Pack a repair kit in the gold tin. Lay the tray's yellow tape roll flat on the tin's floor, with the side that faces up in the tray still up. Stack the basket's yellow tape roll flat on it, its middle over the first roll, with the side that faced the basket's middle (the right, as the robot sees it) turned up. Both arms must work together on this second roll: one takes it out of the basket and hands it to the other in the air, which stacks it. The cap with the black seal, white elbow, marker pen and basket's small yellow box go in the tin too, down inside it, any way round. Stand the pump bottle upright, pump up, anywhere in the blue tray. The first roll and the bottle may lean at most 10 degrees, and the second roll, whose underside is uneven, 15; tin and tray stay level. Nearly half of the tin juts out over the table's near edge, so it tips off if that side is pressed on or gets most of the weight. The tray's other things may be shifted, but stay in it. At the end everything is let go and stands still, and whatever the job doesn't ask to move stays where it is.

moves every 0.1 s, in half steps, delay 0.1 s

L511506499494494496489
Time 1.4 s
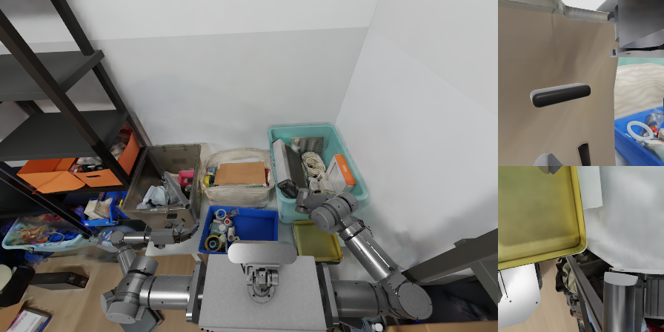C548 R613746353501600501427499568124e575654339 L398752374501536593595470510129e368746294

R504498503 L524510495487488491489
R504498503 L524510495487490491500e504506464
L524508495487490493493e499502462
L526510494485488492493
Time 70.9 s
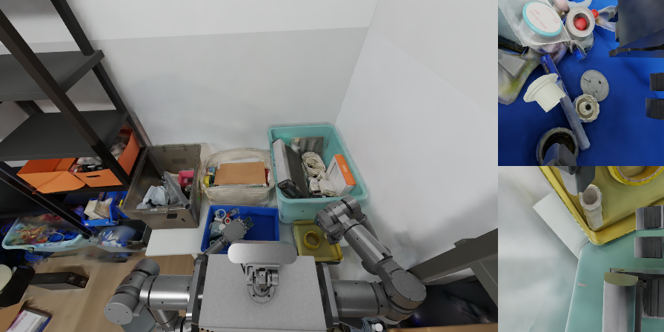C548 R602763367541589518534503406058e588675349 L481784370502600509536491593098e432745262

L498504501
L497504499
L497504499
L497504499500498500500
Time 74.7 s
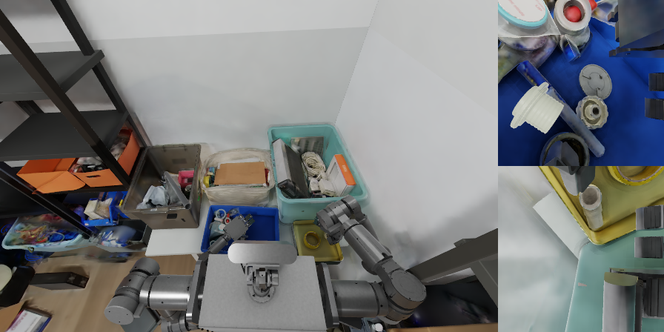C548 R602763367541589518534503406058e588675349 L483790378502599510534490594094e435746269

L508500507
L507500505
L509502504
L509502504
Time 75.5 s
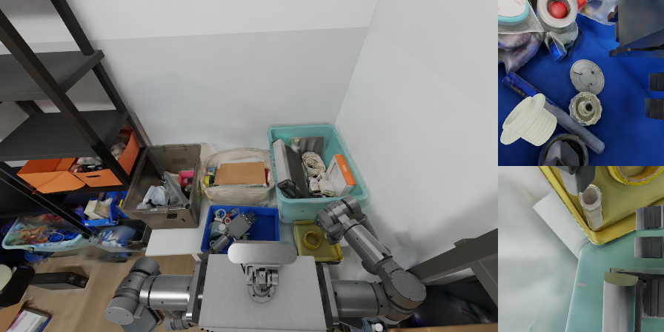C548 R602763367541589518534503406058e588675349 L486790380502599510533490594093e436746272

hold
L503500501
L505502502
L505502502
L505500502
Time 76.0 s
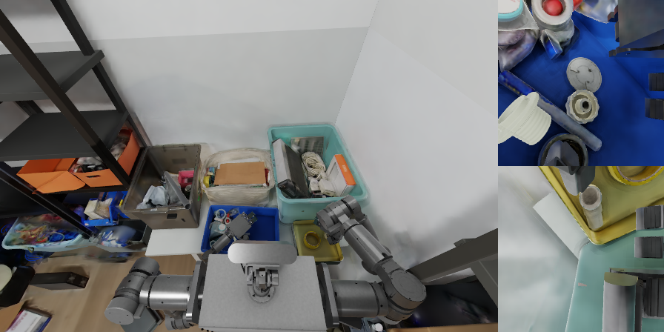C548 R602763367541589518534503406058e588675349 L487790381502599510533490594093e437745272

L505500502
L504500500
L503500501
L504502503
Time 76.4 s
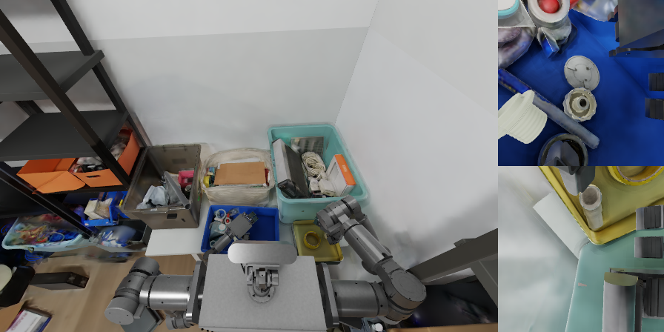C548 R602763367541589518534503406058e588675349 L488790381502599510533490594093e438745273

L505502502
L504500500
hold
hold
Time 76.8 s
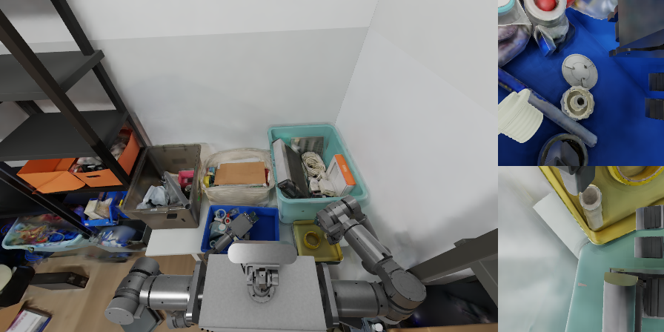C548 R602763367541589518534503406058e588675349 L489790382502599510533490594093e438745273

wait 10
L511500499
L524500499
L520500499
L519500497
L521500498
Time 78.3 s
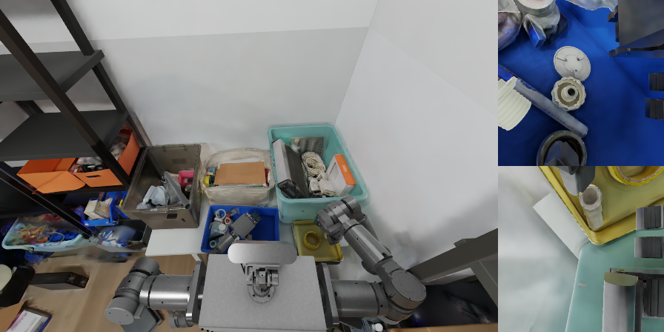C548 R602763367541589518534503406058e588675349 L492790381502599510533490594094e440744273

L520500499
L518500500
L518500500
L518500500
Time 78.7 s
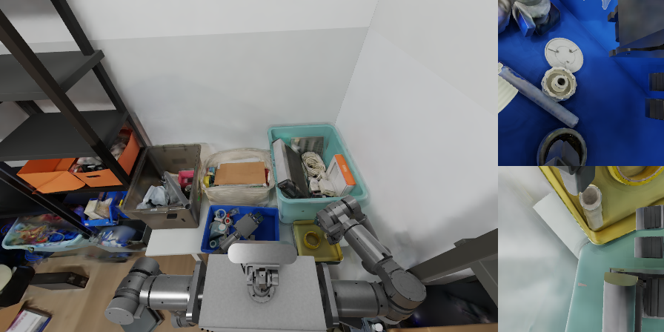C548 R602763367541589518534503406058e588675349 L497790381502599510534490594093e443742274

L515500499
L513500500
L512500501
L511500499e494504501
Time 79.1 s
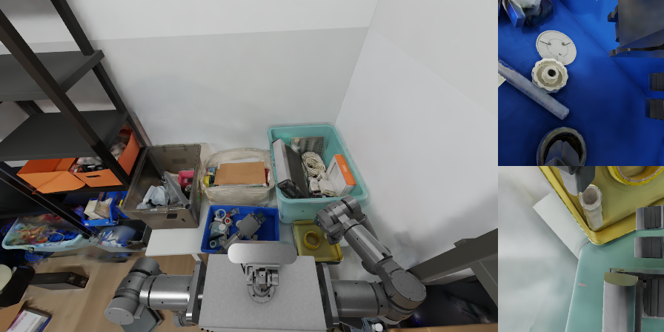C548 R602763367541589518534503406058e588675349 L500790381502599510533490594093e445741274

L509498500e492504502
L507500501
L507500501
L506500499
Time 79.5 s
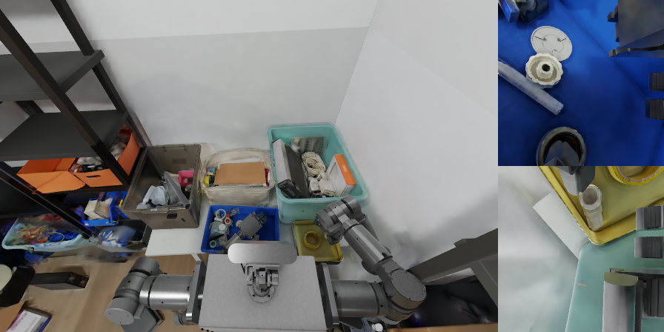C548 R602763367541589518534503406058e588675349 L502790381502599510533490594093e444741275

L506500499
L507500501
L505500502
L504500500e489506501
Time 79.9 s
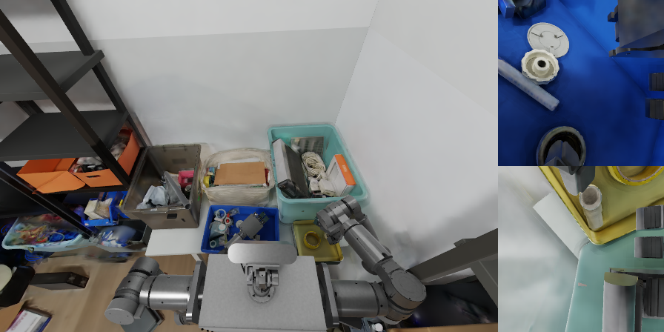C548 R602763367541589518534503406058e588675349 L503790381502599510533490594093e445741275

L504500500e489506501
L503500501
L504500500
L504500500
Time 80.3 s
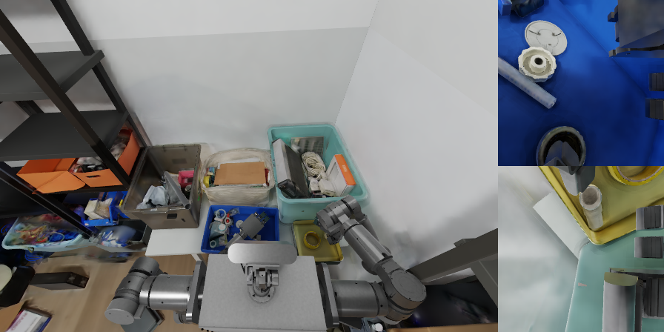C548 R602763367541589518534503406058e588675349 L504790381502599510533490594093e444741275

L504500500
L504500500
L504500500
L504500500
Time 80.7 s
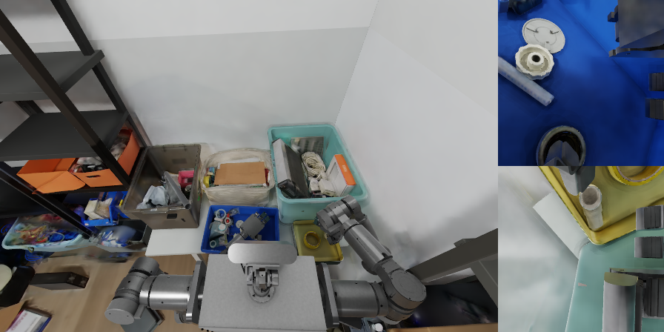C548 R602763367541589518534503406058e588675349 L505790381502599510533490594093e445741275

L504500500e490506503
Le487508502
hold
hold
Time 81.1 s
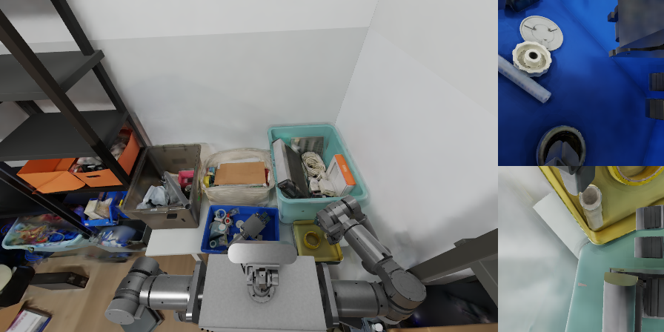C548 R602763367541589518534503406058e588675349 L506790381502599510533490594093e444742276

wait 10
L500482500
L500464500
L487444497501500502492
L478428496501500502492
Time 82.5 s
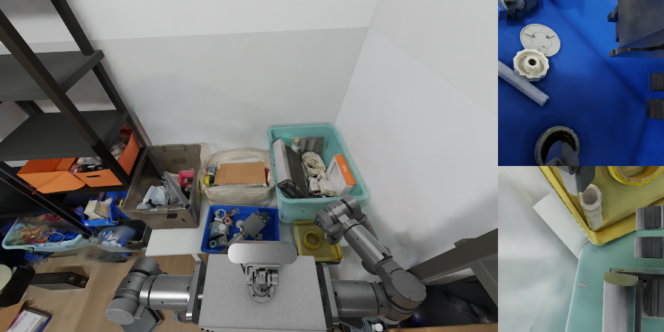C548 R602763367541589518534503406058e588675349 L506784381502600510533490594090e442742274

L469424496501500502489
L464424496503500501490
L469438496504500503491
L478450496502502504495
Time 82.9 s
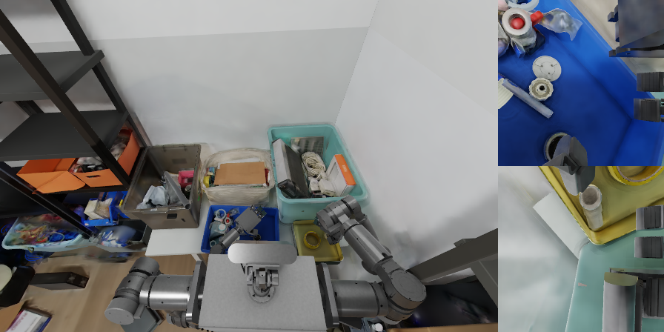C548 R602763367541589518534503406058e588675349 L500768380503599510533490594071e437745271

L487476497
L496494500
hold
hold
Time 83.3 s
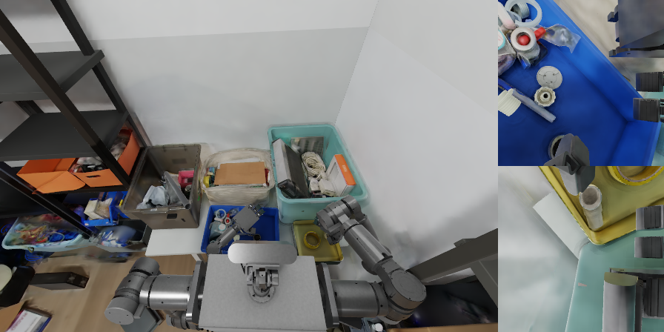C548 R602763367541589518534503406058e588675349 L497764379502599510534490594067e437744270

hold
L495480521507498501500e501502511
L481428568527496500500e499506538
L462366611549492500500e499508570
L452326623558488500500e498506584
L453330602553488498500e498502580
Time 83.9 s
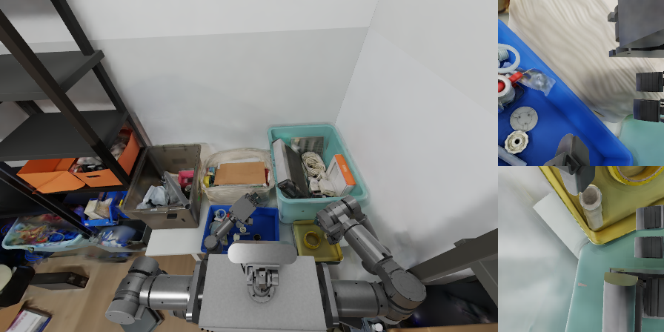C548 R602763367541589518534503406058e588675349 L492745395500594535530467590067e437745279

L467380564537492497500e499498555
L487450522514498497500e498498523
L497492504
hold
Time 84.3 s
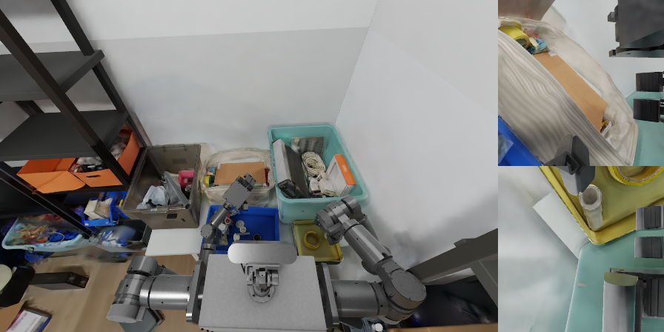C548 R602763367541589518534503406058e588675349 L486724407498584554525448581067e437745289

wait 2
L497500504501498502500e501500502
L492502515502496504500e502498508
L481504530502492504500e504496516
L469506545504488507500e505494522
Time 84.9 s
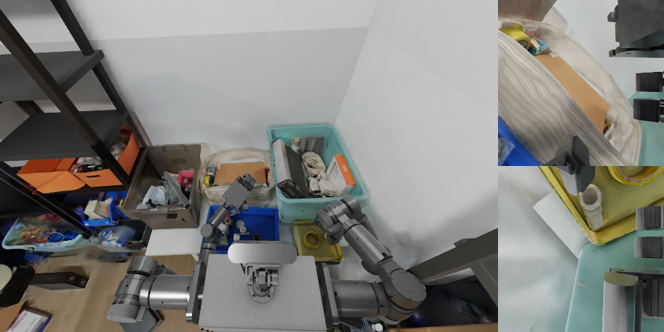C548 R602763367541589518534503406058e588675349 L485725409496584554525448582067e437745291

L457508557505484509500e506492530
L449510568505480511500e509490536
L441510575505478511500e509488540
L434510578504476512500e509484545
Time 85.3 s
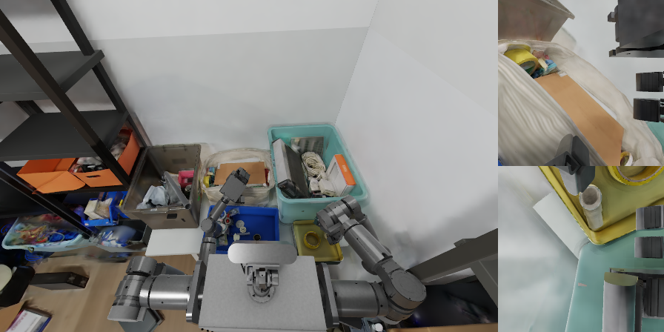C548 R602763367541589518534503406058e588675349 L475728422482581556518447583067e438743297

L429512581505474513500e511480548
L423514582503474514500e512478550
L420516576500474513500e511474553
L420516572499472516500e511470553
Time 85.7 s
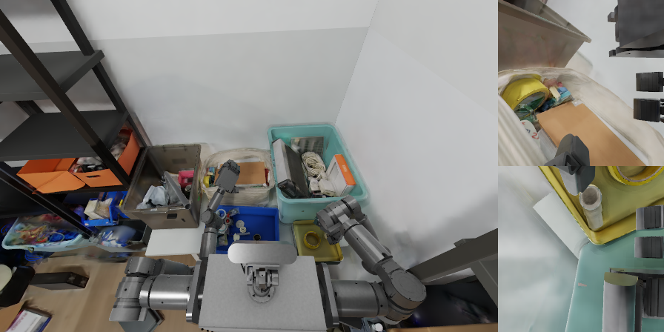C548 R602763367541589518534503406058e588675349 L461731437465577554510446584067e440740306

L424518567495472516500e511466553
L430520560494474514500e511464553
L435520553492478515500e509462549
L445524546488480513500e510460546
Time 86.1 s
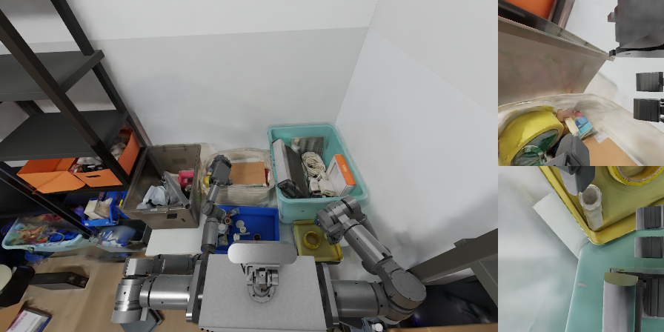C548 R602763367541589518534503406058e588675349 L442735452443571541498449586067e443732318

L455522539489482514500e511458544
L467524532488486513500e509458540
L478522527486490512500e507458537
L488518522485492510500e507460532
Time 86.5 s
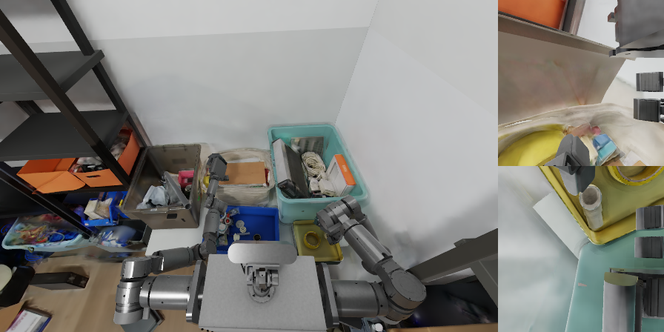C548 R602763367541589518534503406058e588675349 L433741460430566527493456590067e445724327

L497516517488494511500e507462528
L505516513488496508500e507464523
L507514510489498505500e505468520
L510508506491500505500e505474515
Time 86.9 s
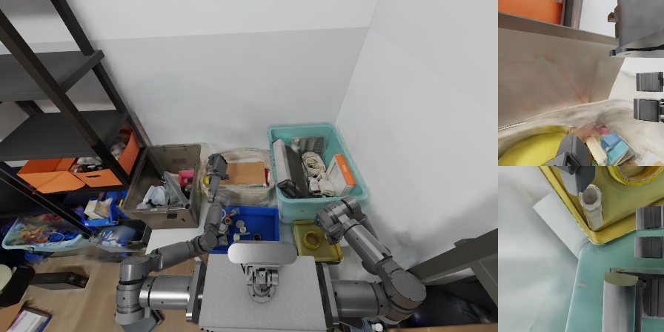C548 R602763367541589518534503406058e588675349 L432744463424563519493464593067e446716333

L512506505491502505500e504478512
L511504504495502503500e502484508
L505502502e502490504
Le501496502
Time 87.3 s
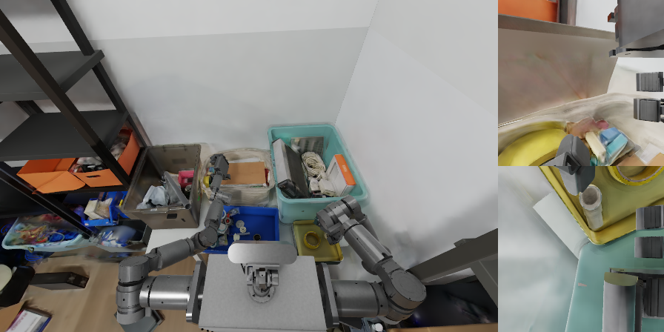C548 R602763367541589518534503406058e588675349 L434746464422561515495469595067e446712335

hold
hold
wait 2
R482504500500498504500e500502500
R428518500500496518500e495506498
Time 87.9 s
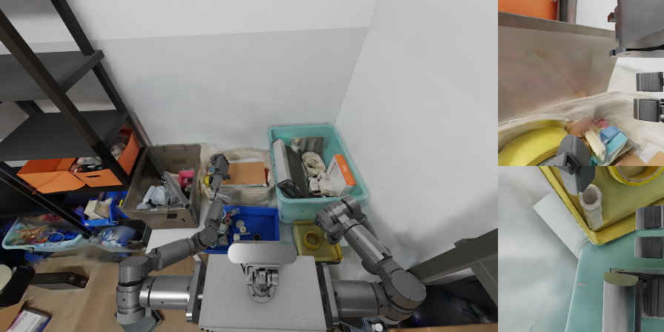C548 R601763367541589518534503406058e588675349 L434746464422561515495469595067e447711335

R363528500501492533500e487510496
R315524497500488545500e478512493
R285508492500488549500e472510489
R281488488500490549500e471510488
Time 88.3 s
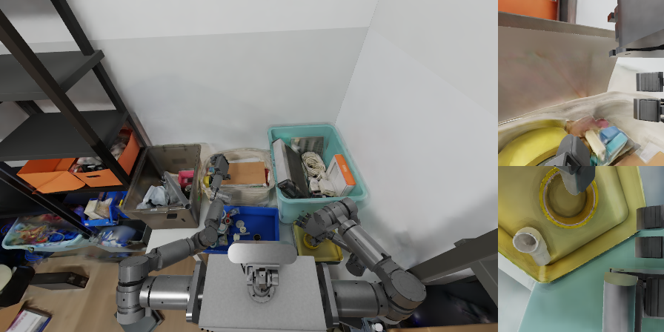C548 R570767366515597520538513408058e585677348 L434746464422561515495469595067e447711335

R300472485500490545500e471508488
R343466486500494536500e477508489
R404474492500496522500e486504494
R465490498500498509500e495502498
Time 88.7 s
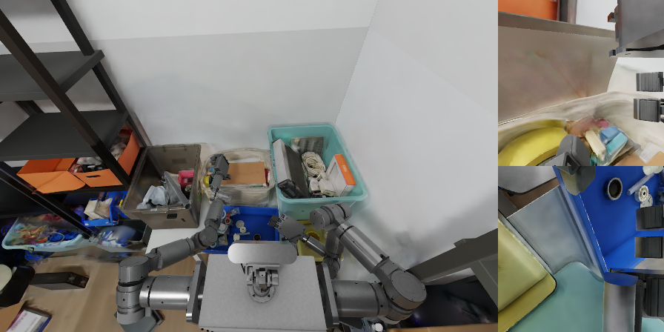C548 R533762363485597520538524411058e580679346 L434746464422561515495469595067e447711335

R494498501
R500500500
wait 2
R490506503500502500500e499504498
R466524508500510500500e496522497
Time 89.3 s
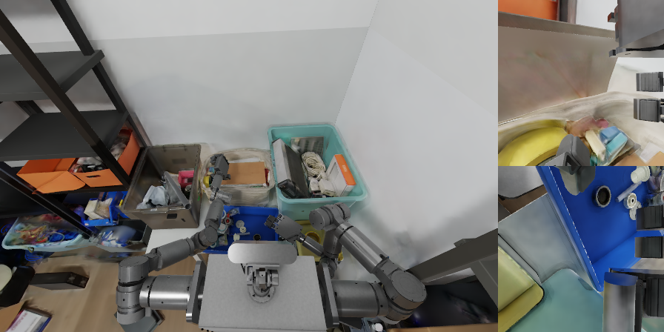C548 R530761363482596520538525411058e579679345 L434746464422561515495469595067e447711335

R439544517497520499500e495544494
R422558519493528499500e492560488
R421566520486534498500e490568485
R428568516478536496500e490566480
